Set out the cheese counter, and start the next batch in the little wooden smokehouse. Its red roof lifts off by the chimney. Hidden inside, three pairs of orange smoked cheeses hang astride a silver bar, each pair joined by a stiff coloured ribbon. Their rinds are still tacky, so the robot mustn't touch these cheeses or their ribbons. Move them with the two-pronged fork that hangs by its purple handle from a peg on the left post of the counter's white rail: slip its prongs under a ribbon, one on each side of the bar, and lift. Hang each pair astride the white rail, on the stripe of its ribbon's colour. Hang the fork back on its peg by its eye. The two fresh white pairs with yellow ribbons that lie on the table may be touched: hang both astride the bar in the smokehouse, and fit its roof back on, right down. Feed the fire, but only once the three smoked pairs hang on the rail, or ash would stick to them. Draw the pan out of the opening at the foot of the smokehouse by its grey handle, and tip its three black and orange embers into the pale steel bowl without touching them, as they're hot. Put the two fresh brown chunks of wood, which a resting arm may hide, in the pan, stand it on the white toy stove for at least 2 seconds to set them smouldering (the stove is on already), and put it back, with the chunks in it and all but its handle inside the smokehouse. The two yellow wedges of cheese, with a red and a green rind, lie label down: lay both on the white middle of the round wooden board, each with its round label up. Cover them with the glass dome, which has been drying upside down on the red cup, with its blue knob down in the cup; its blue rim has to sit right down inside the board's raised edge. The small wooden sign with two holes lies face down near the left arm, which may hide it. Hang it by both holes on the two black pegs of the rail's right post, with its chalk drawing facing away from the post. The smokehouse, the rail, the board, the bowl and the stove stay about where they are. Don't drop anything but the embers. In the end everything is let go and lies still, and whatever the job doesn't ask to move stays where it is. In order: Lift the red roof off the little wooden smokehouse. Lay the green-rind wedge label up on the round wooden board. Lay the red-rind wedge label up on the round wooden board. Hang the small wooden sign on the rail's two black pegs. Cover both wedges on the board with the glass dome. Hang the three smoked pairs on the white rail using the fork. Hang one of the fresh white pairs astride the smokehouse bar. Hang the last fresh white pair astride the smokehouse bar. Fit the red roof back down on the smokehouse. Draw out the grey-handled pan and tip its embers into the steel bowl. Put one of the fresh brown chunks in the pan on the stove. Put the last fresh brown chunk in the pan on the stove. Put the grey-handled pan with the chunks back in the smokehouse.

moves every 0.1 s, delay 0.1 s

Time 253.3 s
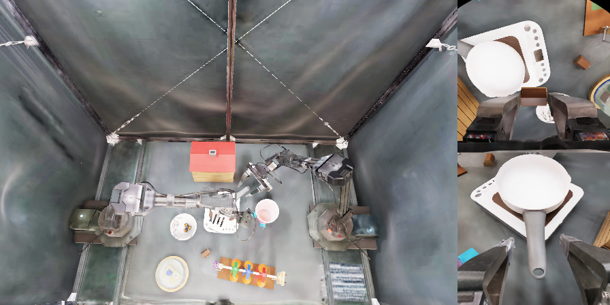C565 R521791340428543446441502581049 L492773309483599499532506595035

L520519527503502498490
L523522532503502498490
L519528529503501498490
L514532523
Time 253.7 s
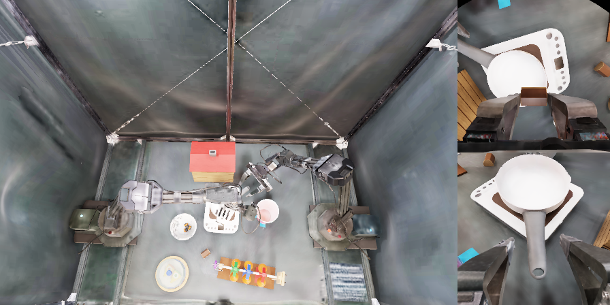C565 R521791340428543446441502581049 L498779319487599503534502594035

L509528513
L504526507
L501525504
L498525503
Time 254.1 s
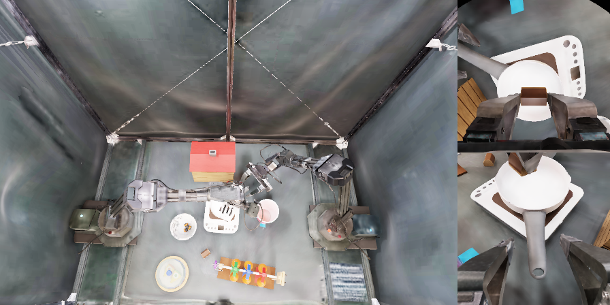C565 R521791340428543446441502581049 L502786322489599505534499594035

L497523503
L498518503
L498516503
L498516503
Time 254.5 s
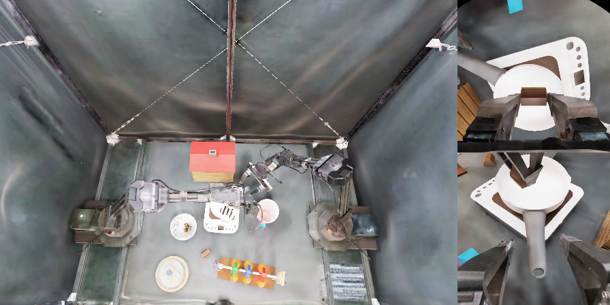C565 R521791340428543446441502581049 L502790322489599505534499594035

L497517503
L497518503
L497517503
L497514503
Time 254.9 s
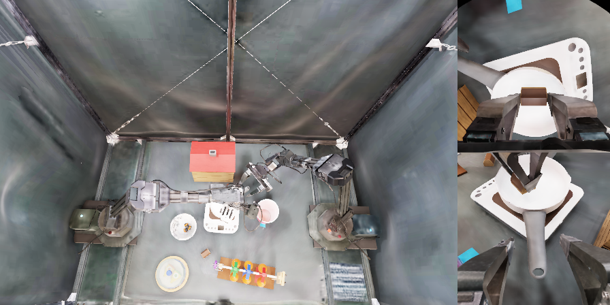C565 R521791340428543446441502581049 L502793322489599505535499594035

L497511503
L498509503
L497509503
L497509503
L497509503
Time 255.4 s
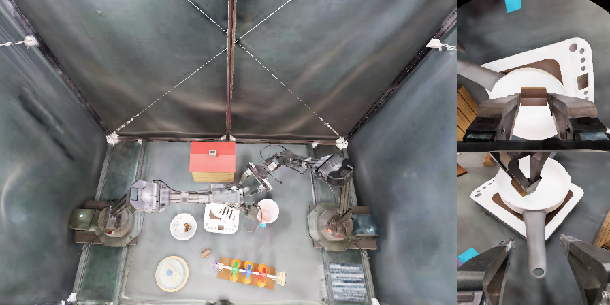C565 R521791340428543446441502581049 L502794322489599505535499594035

L498507503
L499504502
L500502501
hold
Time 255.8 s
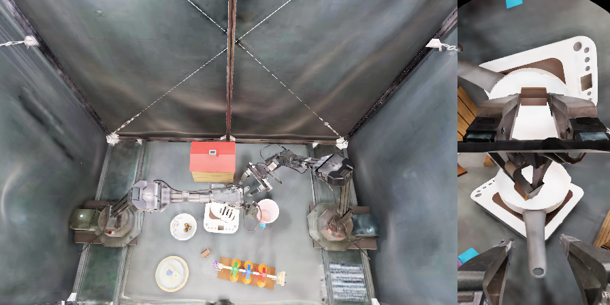C565 R521791340428543446441502581049 L501796323487599504534500594035

hold
hold
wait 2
L500499500500501500514
L500499500500501500513
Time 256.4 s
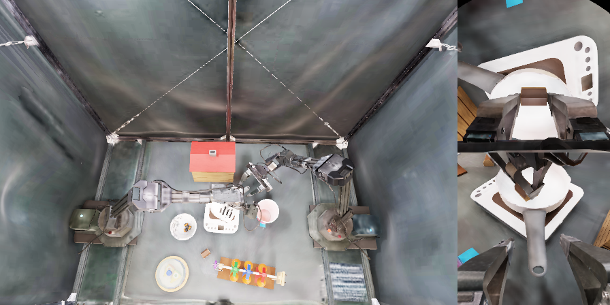C565 R521791340428543446441502581049 L501796323487599504534500594036

L500499500500500500510
hold
hold
hold
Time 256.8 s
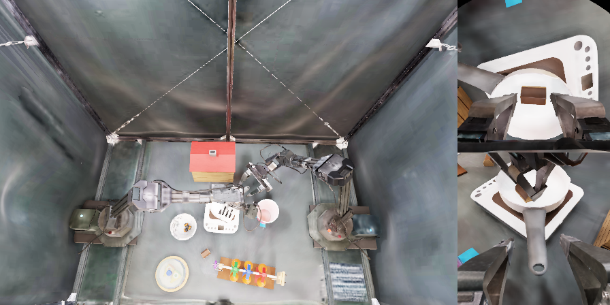C565 R521791340428543446441502581049 L501796323487599504534500594046

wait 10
L502482499500501499510
L505463498500501499510
L499460491497505494506
L493464485493509488500
L486476477491512484500
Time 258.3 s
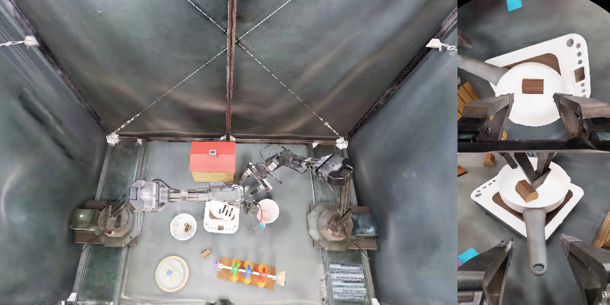C565 R521791340428543446441502581049 L501790323487599504536501593055

L481487474490513484500
L478494469490512484500
L476499464490512486500
L481500469492509489500
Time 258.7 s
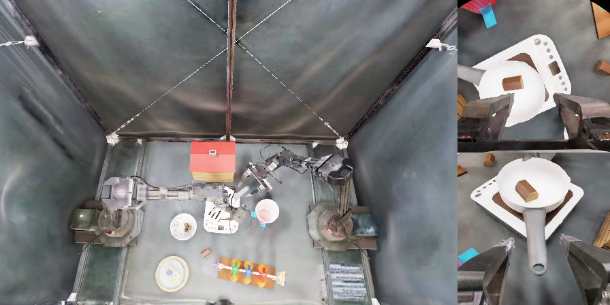C565 R521791340428543446441502581049 L495784314508599491551503586055

L481502466493509491500
L480505461493510491500
L478506457493511490500
L476508458492512490500
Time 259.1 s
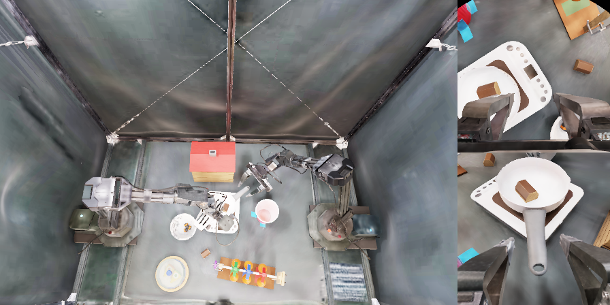C565 R521791340428543446441502581049 L489784304519597482561503579055

L473511461491513490500
L477510468492510492500
L477512475492509492500
L477514479492510493500
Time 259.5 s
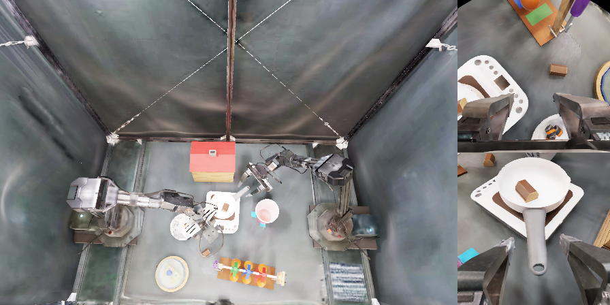C565 R521791340428543446441502581049 L482787294526592471571502570055

L478515483493509494500
L484511489495505497500
L490511492496502498500
L494512492497501499500
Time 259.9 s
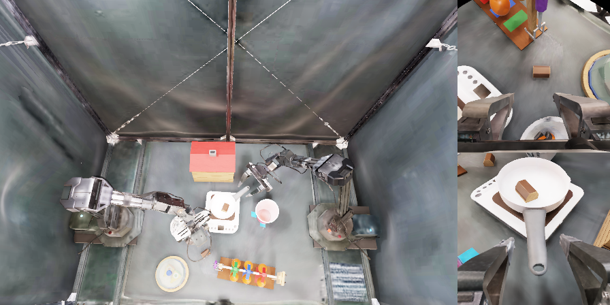C565 R521791340428543446441502581049 L476790288530587461580500561055

L495513492497501500500
L495513491498502501500
L494515491498502501500
L494516491498502502500
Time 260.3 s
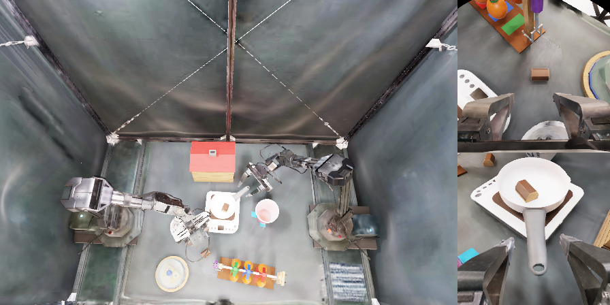C565 R521791340428543446441502581049 L476792287533585458580498559055

L494515490498502502500
L493514490498502502500
L493512492499501503500
L492510493499501503500
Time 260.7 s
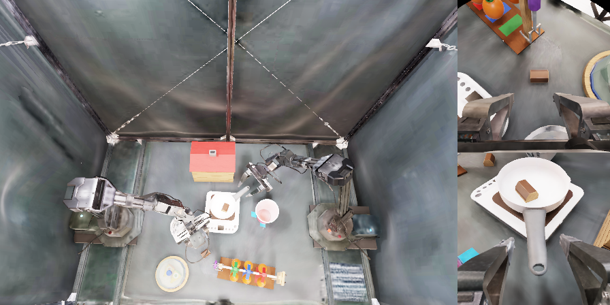C565 R521791340428543446441502581049 L476794286533584457581498558055

L492509494499501503500
L493509494499501503500
L493508495500501503500
L493509495500501503500
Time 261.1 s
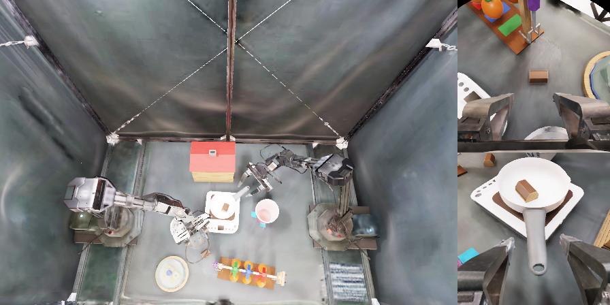C565 R521791340428543446441502581049 L476794285533584457581498559055

L494506496
L497504497
L498502499
hold
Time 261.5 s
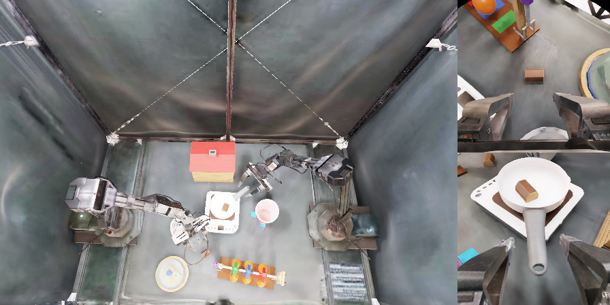C565 R521791340428543446441502581049 L475796284531584456582500558055

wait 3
L505507492
L510513486
L513513483
L513507488
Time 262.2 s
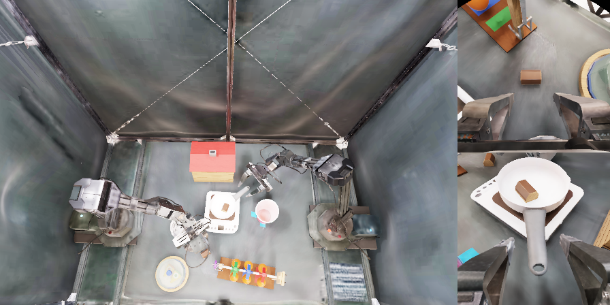C565 R521791340428543446441502581049 L475800281529585456582501558055

L513505491
L513504493
L512504494
L511502495
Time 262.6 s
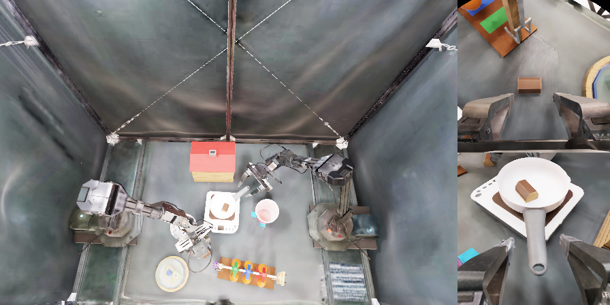C565 R521791340428543446441502581049 L477804278529585457581502558055

L510502495
L509500496
L509500497
L509501497
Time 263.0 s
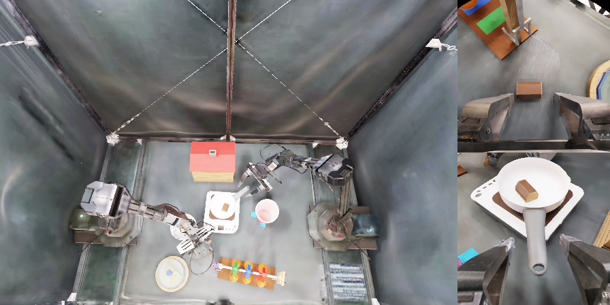C565 R521791340428543446441502581049 L478806276529585457581502558055

L509501497
L508498498
L507497499
L506497499
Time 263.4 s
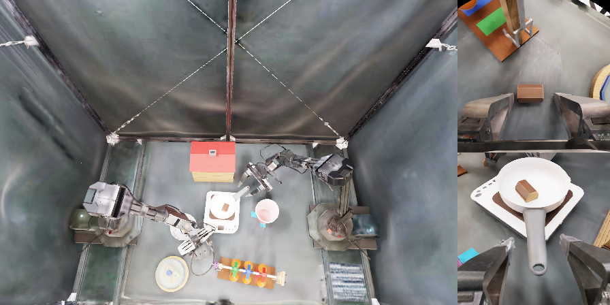C565 R521791340428543446441502581049 L479807276530585456581502559055

L505497499
L505497500
L505497500
L504498500
L503497500
L502498500
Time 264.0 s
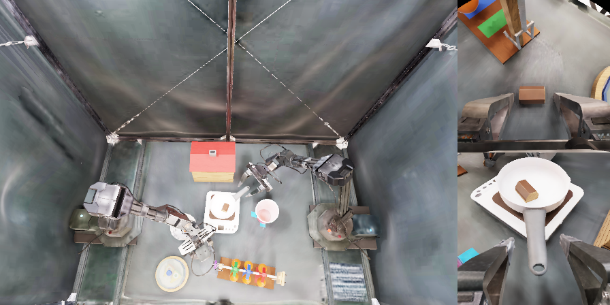C565 R521791340428543446441502581049 L480807275530585457581501558055

hold
hold
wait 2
L500499500499500500465
L500499500499500500465
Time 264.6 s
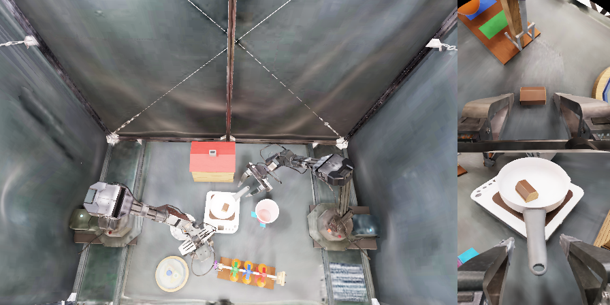C565 R521791340428543446441502581049 L480806275531585456582500558049

L500500500500500500478
L501500501500499500487
L501500501500499500487
L500500501500500500487
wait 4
L496480507
L492461515500499500490
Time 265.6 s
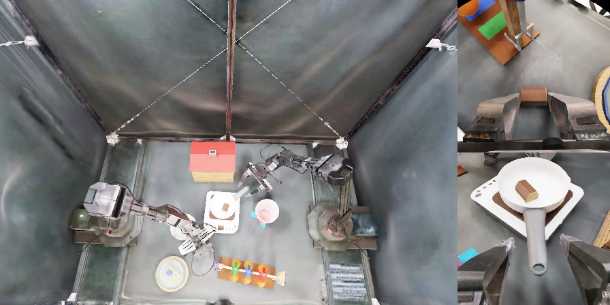C565 R521791340428543446441502581049 L480806275530585456582500557035

L498453531501493499490
L505456542502487499490
L511467545502485499490
L513474542502485499490
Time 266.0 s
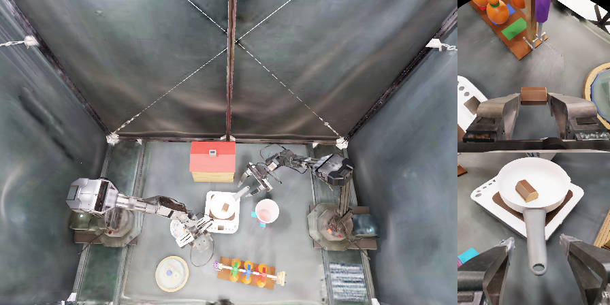C565 R521791340428543446441502581049 L480792285534585460576501565035

L513479538502487499490
L514480537501487499490
L515480538501486499490
L515480538500486499490
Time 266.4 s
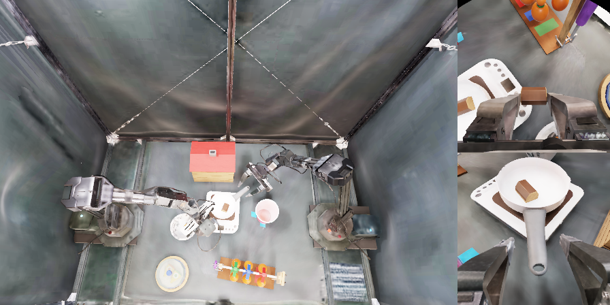C565 R521791340428543446441502581049 L484785297539586467564500576035

L515483539500487499490
L515486541500486498490
L515490540500486499490
L516499540500486499490
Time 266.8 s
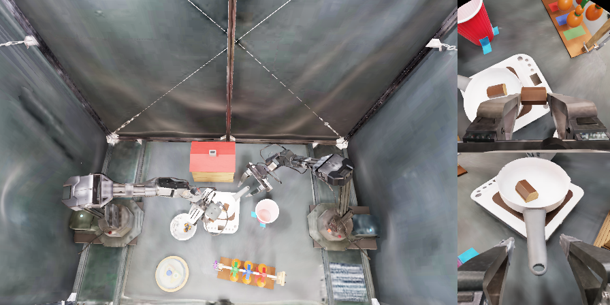C565 R521791340428543446441502581049 L489779310545585474551499586035

L516508540499486499490
L514510535499488499490
L510517526499491499490
L507522516499494499490
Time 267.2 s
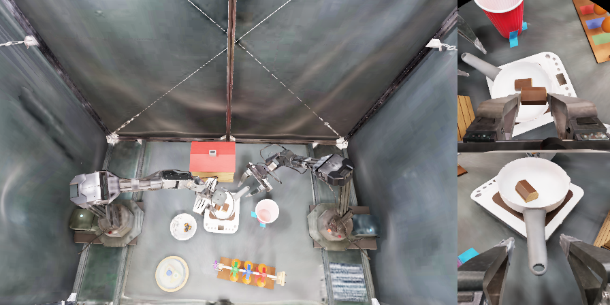C565 R521791340428543446441502581049 L494781322549585480538500592035

L505521510500496500490
L500522505
L498521503
L497520502
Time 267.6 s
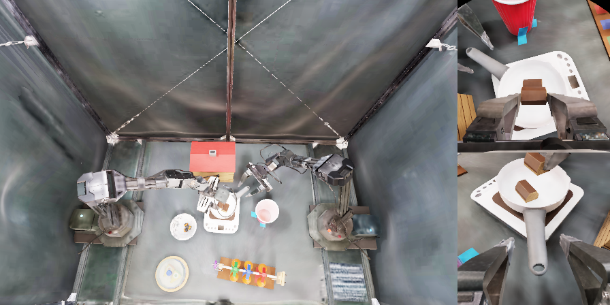C565 R521791340428543446441502581049 L496787325551584482535499594035

L497518502
L496514502
L496513502
L496513502
